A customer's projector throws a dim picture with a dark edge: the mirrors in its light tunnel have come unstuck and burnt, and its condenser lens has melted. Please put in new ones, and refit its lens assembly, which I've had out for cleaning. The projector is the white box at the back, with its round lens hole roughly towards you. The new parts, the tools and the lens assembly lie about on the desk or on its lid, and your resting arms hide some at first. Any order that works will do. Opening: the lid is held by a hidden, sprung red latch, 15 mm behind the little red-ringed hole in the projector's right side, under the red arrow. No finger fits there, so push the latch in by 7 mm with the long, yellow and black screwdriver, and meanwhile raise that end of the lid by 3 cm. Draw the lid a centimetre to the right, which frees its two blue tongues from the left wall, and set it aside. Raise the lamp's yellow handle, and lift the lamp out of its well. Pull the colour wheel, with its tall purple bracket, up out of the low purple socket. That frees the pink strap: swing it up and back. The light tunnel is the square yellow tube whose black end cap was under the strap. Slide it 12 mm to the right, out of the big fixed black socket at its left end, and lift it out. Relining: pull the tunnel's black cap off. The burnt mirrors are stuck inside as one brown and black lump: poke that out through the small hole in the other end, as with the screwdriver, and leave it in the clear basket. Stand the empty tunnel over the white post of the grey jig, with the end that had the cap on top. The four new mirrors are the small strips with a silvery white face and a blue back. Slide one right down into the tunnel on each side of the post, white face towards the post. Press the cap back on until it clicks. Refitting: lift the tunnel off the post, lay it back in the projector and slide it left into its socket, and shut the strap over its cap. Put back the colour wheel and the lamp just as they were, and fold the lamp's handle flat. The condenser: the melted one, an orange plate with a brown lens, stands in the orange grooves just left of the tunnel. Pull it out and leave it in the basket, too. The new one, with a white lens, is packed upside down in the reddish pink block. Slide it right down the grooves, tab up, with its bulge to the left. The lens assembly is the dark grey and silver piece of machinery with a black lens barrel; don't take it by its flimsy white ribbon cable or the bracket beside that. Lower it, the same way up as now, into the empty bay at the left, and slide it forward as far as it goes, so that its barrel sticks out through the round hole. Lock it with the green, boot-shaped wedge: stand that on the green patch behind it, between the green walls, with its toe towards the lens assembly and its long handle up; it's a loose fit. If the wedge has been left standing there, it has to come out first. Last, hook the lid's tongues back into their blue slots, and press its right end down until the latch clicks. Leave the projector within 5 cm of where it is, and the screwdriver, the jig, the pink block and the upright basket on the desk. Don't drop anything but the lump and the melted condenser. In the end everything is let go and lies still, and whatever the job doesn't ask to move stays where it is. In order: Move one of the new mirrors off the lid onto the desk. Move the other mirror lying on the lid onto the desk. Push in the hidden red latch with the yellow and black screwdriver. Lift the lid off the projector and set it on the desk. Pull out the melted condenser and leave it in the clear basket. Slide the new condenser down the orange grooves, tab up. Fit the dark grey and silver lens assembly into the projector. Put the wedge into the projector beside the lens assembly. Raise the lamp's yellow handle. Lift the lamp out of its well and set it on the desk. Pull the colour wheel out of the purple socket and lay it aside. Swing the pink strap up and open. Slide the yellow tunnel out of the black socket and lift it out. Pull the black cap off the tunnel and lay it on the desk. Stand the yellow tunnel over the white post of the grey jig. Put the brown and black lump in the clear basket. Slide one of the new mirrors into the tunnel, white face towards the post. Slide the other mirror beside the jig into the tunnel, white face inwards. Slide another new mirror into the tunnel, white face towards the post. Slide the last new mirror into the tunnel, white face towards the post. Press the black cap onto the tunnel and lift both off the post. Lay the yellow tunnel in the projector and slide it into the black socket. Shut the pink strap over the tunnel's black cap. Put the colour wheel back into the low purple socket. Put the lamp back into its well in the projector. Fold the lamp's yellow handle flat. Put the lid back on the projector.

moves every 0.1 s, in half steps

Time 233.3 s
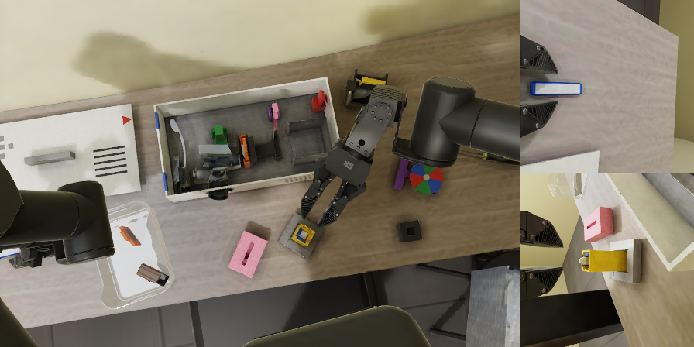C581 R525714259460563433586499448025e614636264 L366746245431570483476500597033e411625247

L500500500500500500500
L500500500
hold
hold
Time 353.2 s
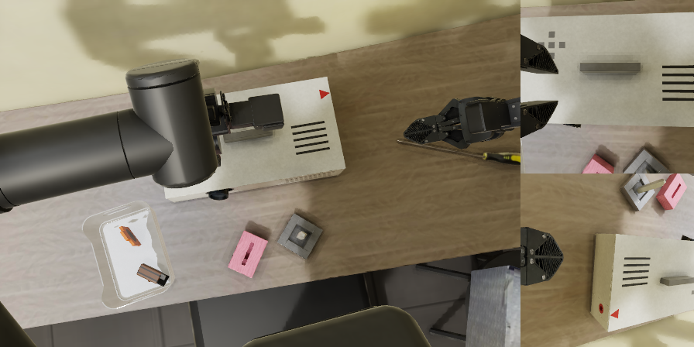C581 R570712303438578502485486598000e641620232 L476702292502600503517503401034e417613252

L484494495
L489496491
L491498493e495472493
L494500495e500474498
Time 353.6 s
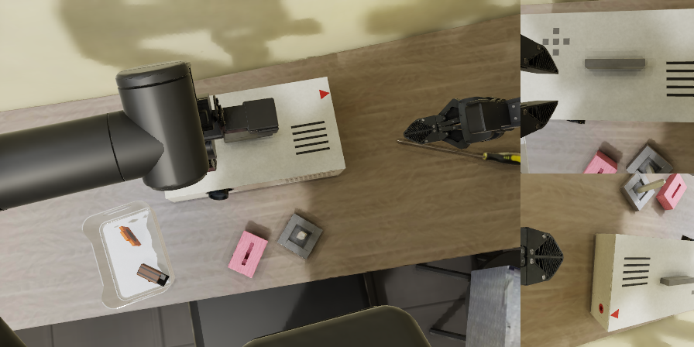C581 R570712303438578502485486598000e641620232 L474701290503600503517502401034e415610251

L493496505
hold
hold
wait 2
R500500500500500500540
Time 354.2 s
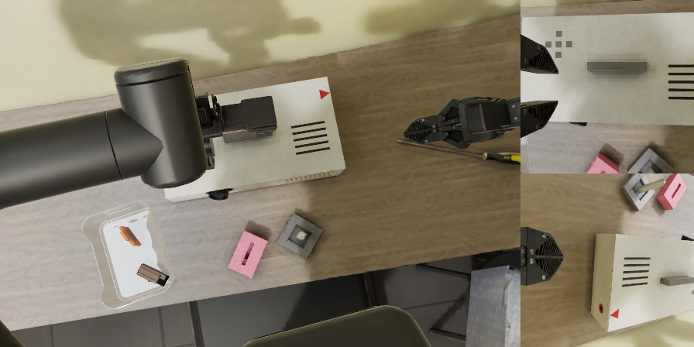C581 R570712303438578502485486598003e641620232 L474701291502600503517503402034e415609251

R500500500500500500540
R500500500500500500533
R500500500500500500514
hold
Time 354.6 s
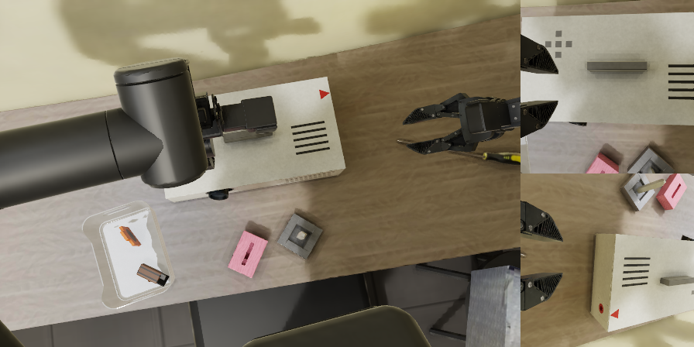C581 R570712303438578502485486598039e641620232 L474701291502600503517503402034e415609251

hold
hold
hold
hold
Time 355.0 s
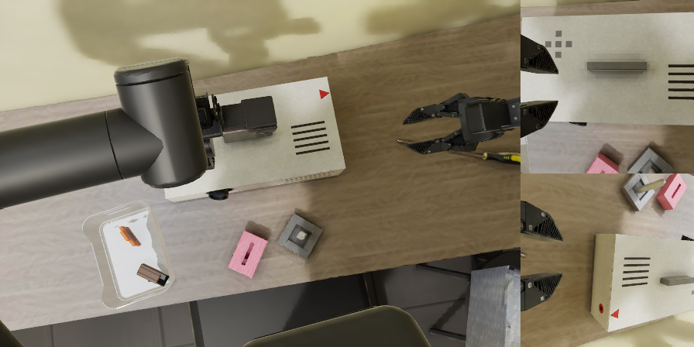C581 R570712303438578502485486598039e641620232 L474701291502600503517503402034e415609251

hold
hold
hold
hold
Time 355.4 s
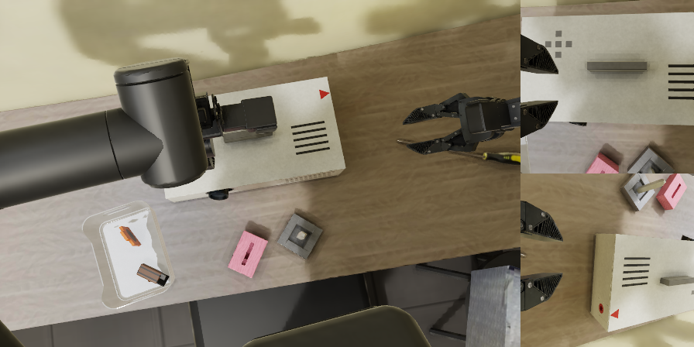C581 R570712303438578502485486598039e641620232 L474701291502600503517503402034e415609251

hold
hold
hold
hold
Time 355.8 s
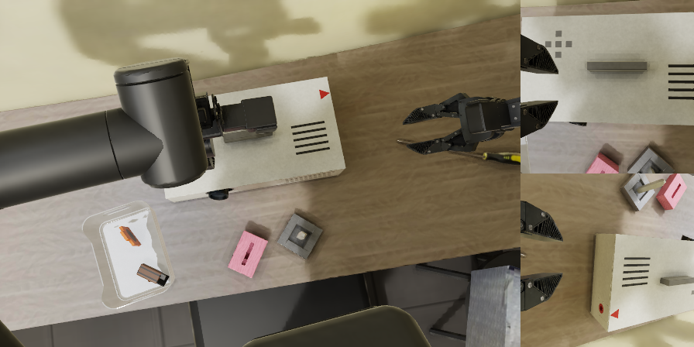C581 R570712303438578502485486598039e641620232 L474701291502600503517503402034e415609251

done
